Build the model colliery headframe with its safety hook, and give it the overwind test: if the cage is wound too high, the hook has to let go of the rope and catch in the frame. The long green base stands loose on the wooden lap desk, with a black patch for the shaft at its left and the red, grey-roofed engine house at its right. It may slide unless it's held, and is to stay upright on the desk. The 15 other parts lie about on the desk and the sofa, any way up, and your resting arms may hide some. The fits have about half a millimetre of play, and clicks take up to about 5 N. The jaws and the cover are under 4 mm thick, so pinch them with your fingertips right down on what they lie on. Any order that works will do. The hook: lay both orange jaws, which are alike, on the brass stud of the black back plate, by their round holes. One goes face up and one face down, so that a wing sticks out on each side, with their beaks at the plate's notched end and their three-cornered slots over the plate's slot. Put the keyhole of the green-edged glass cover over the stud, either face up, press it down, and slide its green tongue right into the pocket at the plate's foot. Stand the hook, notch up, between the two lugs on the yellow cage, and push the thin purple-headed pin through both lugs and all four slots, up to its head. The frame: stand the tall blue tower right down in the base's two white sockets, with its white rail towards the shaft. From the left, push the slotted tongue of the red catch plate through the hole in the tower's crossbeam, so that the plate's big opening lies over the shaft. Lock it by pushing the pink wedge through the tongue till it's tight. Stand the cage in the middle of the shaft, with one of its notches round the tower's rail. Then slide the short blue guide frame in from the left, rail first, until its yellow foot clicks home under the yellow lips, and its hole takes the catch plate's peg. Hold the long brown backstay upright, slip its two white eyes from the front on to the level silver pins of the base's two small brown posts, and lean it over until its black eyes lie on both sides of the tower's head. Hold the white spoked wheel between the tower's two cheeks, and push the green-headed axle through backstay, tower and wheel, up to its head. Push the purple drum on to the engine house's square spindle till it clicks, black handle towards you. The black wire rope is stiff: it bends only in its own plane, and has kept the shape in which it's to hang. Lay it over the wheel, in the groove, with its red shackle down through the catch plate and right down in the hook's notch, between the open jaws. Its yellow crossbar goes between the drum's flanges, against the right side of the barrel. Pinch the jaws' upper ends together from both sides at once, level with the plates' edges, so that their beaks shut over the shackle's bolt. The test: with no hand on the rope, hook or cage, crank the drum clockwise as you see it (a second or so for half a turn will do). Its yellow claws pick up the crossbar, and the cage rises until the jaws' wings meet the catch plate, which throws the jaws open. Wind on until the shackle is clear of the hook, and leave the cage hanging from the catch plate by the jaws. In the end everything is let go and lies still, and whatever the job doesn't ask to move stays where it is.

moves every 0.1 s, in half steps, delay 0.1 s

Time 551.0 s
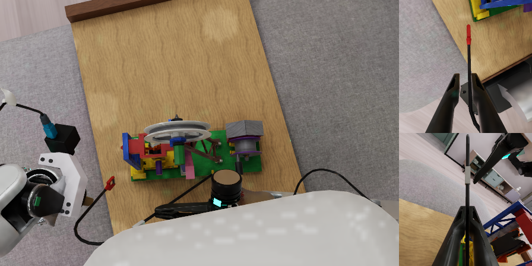C579 R482662252400506506501435576003e562641243 L454663256523597495595477481013e423607218

R514476502
R512476500
R512478500
R510480501
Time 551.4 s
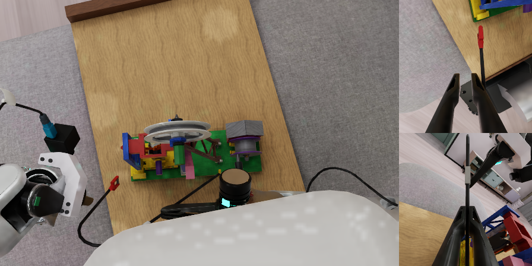C579 R484657252400506506501435576003e567639244 L454663256523597495595477481013e423607218

R506488503
R506488501
R506486501
R508486501
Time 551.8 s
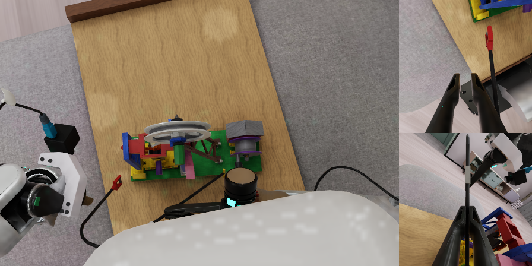C579 R486654252400506506501435576003e569637244 L454663256523597495595477481013e423607218

R506488501
R506488501
R506488501
R506490501
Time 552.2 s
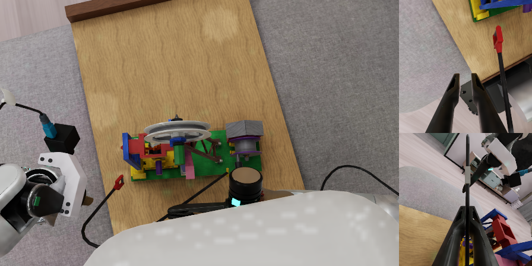C579 R487651252400506506501435576003e571636245 L454663256523597495595477481013e423607218

R504492503
R504492503
R504492501
R504494501
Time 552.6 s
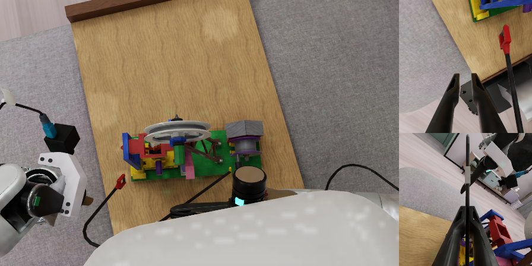C579 R488650252400506506501435576003e572635245 L454663256523597495595477481013e423607218

R502494500
R502494502
R502496502
R502496500
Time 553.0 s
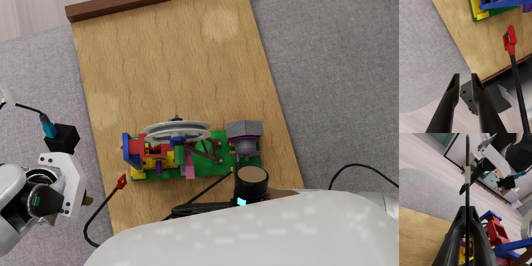C579 R488648252400506506501435576003e573635245 L454663256523597495595477481013e423607218

R502496500
R502496500
R502494500
R504494503
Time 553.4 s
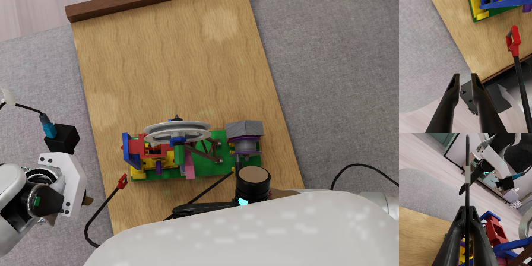C579 R489648252400506506501435576003e573635245 L454663256523597495595477481013e423607218

R504496503
R502496500
R502494500
R502496500
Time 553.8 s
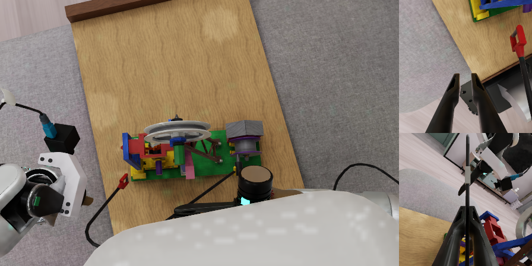C579 R489647252400506506501435576003e574634245 L454663256523597495595477481013e423607218

hold
hold
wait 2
R500500502498500500497e500500502
R502502500492494499497e501496506
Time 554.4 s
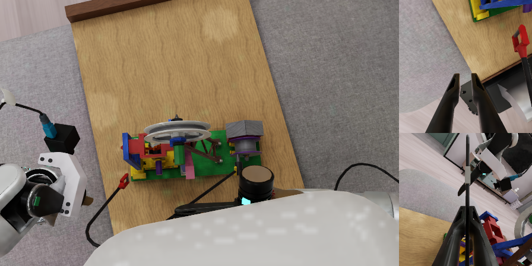C579 R490646252400506506501435576003e574634245 L454663256523597495595477481013e423607218

R504504499486488498497e500490512
R508506501480486497497e501484518
R511504506476484496497e503478523
R516498513470482498497e502474525
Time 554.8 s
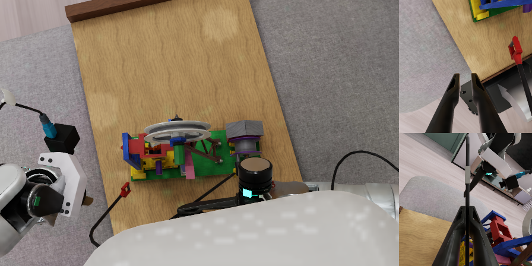C579 R491647252400508497493445583003e574631248 L454663256523597495595477481013e423607218

R519488519468484499497e504470525
R520480527465490503497e504468525
R521474536463494507497e505466523
R522466544464498509497e503466521
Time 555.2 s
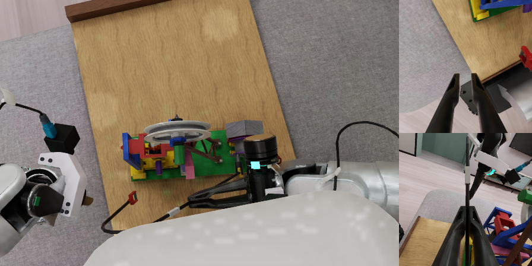C579 R495644256401504485485468594003e575625253 L454663256523597495595477481013e423607218

R523460552466502511497e505466519
R522456554470504514497e504468515
R523458552473508516497e504472513
R519462545480508515497e505476509
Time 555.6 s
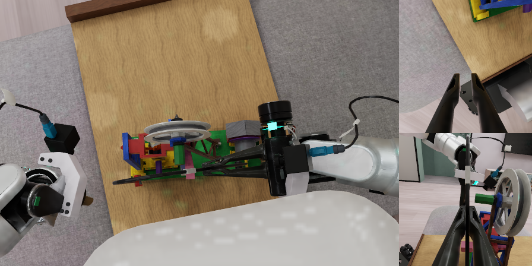C579 R499635266401491487488491599003e576619256 L454663256523597495595477481013e423607218

R515472535486506510497e503482507
R511482522491504507497e502490502
R505494509e502496500
hold
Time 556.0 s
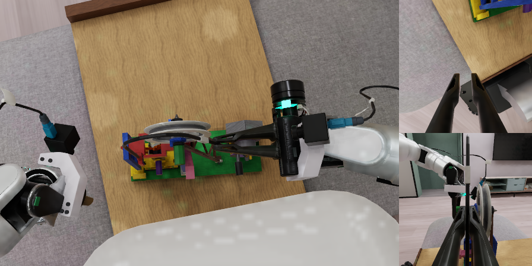C579 R502630272402483492492500600003e577615257 L454663256523597495595477481013e423607218

hold
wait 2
L500502502e500502500
L501506508508498499500e500506498
L502512516516498498500e499510494
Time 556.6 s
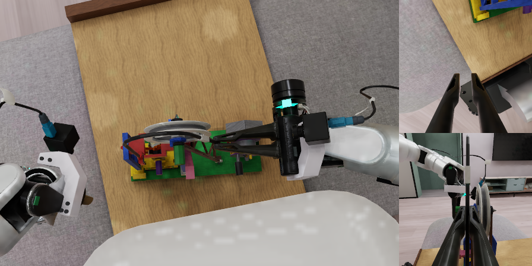C579 R502630272402483492492500600003e577615257 L454663257523597497595477481013e423607218

L501514522523500495500e500514490
L500516528529500494500e500518488
L499518530535498495500e498520484
L499516532539498494500e499522480
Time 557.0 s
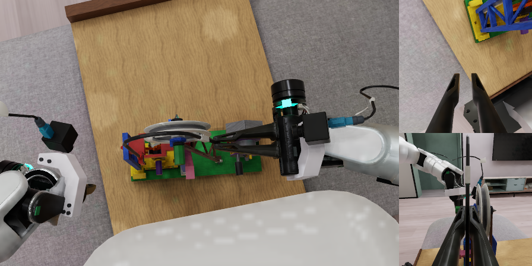C579 R502630272402483492492500600003e577615257 L455666263526595516595478477013e423610216

L498512530544498492500e500524476
L494506527546498493500e500524472
L492502523546498493500e501522470
L489496517546498493500e501520470
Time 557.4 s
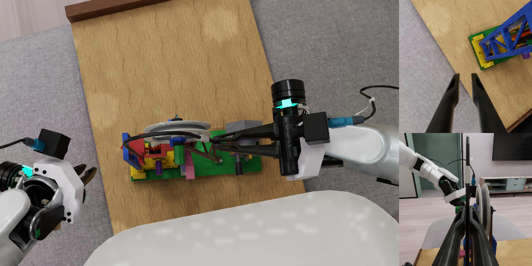C579 R502630272402483492492500600003e577615257 L454667270531583547594482470013e423615211

L489492508545500495500e501516466
L490488502545500495500e501514466
L491486495541502494500e503512466
L490484486537504495500e503508466
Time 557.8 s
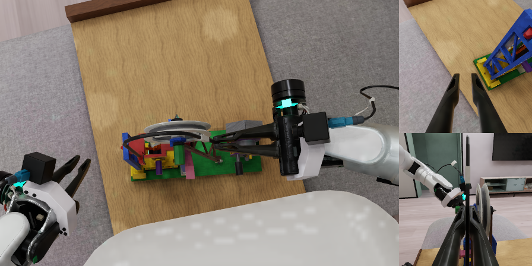C579 R502630272402483492492500600003e577615257 L452663272534559573593489465013e423618205

L491482480535504495500e501504468
L493482479533504497500e502502472
L493484477527506498500e502502474
L495486477523506497500e501500478
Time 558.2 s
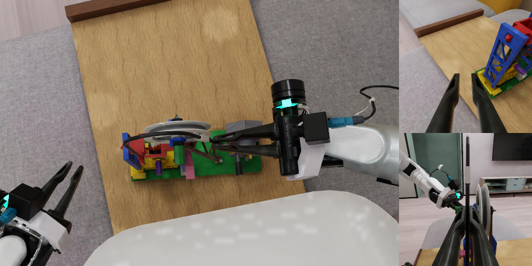C579 R502630272402483492492500600003e577615257 L451659269539537584591496459013e424619198

L495488479517504496500e501498482
L498492484510504498500e500498486
L500496490506502499500e501500492
L499500496e501500496
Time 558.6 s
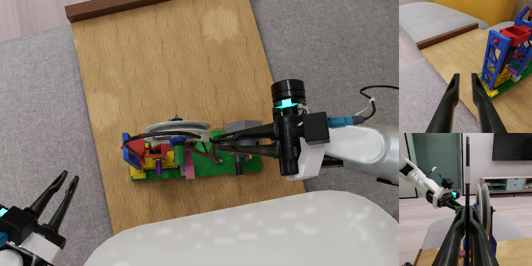C579 R502630272402483492492500600003e577615257 L451656265543526587590499456013e424619195

hold
hold
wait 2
L502504498e502504498
L512512498504498501500e509516497
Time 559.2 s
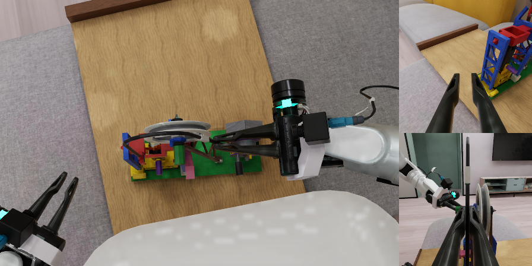C579 R502630272402483492492500600003e577615257 L451656265543526587590500456013e424620195

L523522495506494499500e517532494
L535530493507490497500e526544490
L546532491509484495500e537554485
L554532490511482494500e547558481
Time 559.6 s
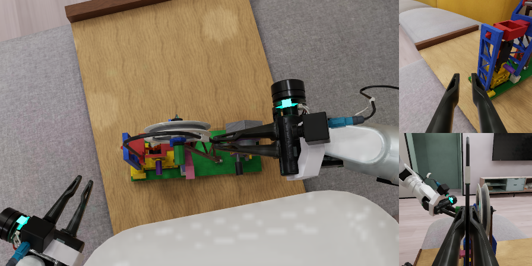C579 R502630272402483492492500600003e577615257 L456661264538521590592501461013e428626193

L559528487513480494500e558558478
L561520487513476496500e566554478
L561512487513472496500e570548476
L557506486513472494500e574540479
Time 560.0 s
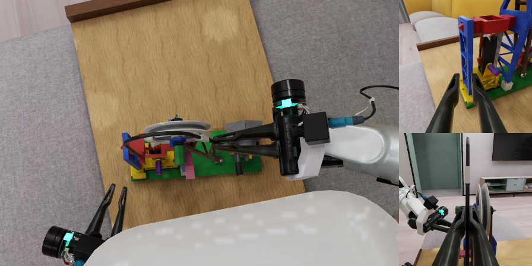C579 R502630272402483492492500600003e577615257 L468665262523510597597502477013e440638189

L553498486511474494500e572532478
L546494489509474495500e567522482
L536492491507476497500e557516486
L525492494504482499500e544508490
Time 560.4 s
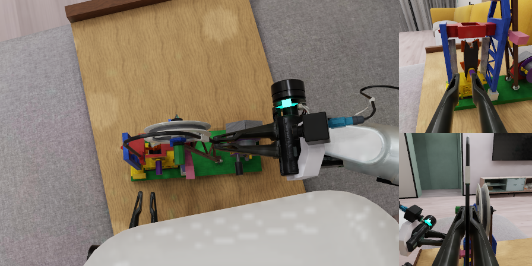C579 R502630272402483492492500600003e577615257 L478665259504502600600501496013e454644185

L515494496502490498500e525504494
L504498499e510502498
hold
hold
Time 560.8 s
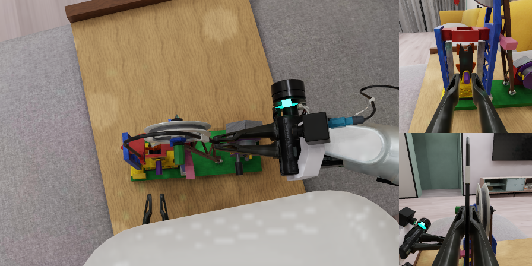C579 R502630272402483492492500600003e577615257 L481664259498500600600500502013e459645184

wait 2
L501502522e501506518
L498502566e506518554
L499496577e507518562
L500492542e503508535
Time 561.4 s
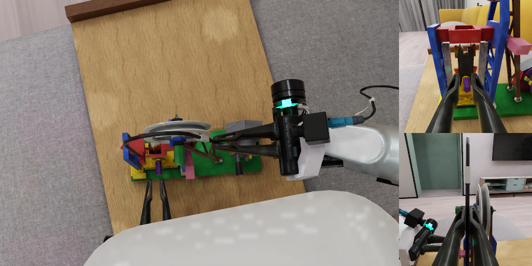C579 R502630272402483492492500600003e577615257 L481664266498501600600500502013e460647189

L500498510
hold
hold
hold
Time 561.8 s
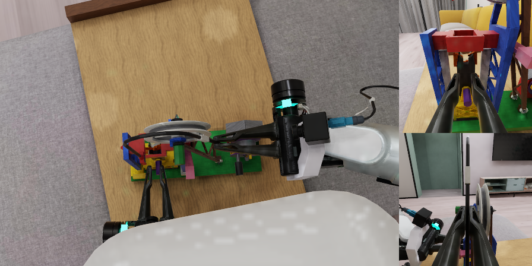C579 R502630272402483492492500600003e577615258 L481664270498500600600500502013e460648193

hold
R499498506
R500498510
R500496516500500498497
R498496524
R503498521500500498497
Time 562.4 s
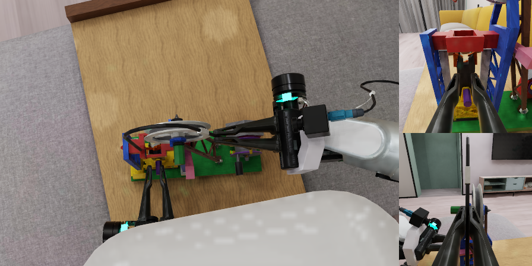C579 R502630275402484493493500600003e576615258 L481664270498500600600500502013e460648193

R508500515
R513504510
R516508504
R518512501
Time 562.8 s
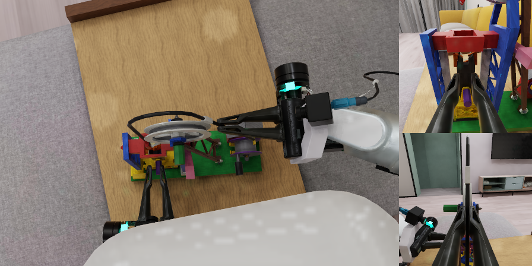C579 R504630278402484493493500600003e576615258 L481664270498500600600500502013e460648193

R518514501
R510518500
R502520500
R498518498e489500506
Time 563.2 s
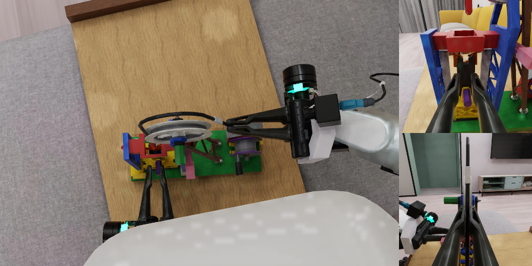C579 R506633278402484493493500600003e576615258 L481664270498500600600500502013e460648193

R498516498e491498507
R498512500
R498514500
R498514500
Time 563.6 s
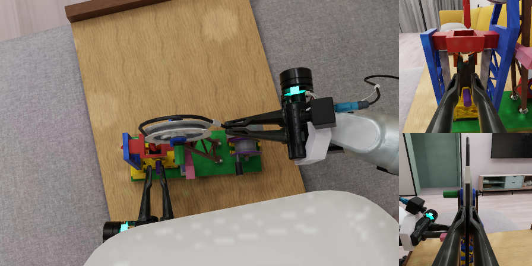C579 R506636278402484493493500600003e574616259 L481664270498500600600500502013e460648193

R500512498
R500510498
R500512498
R500510498
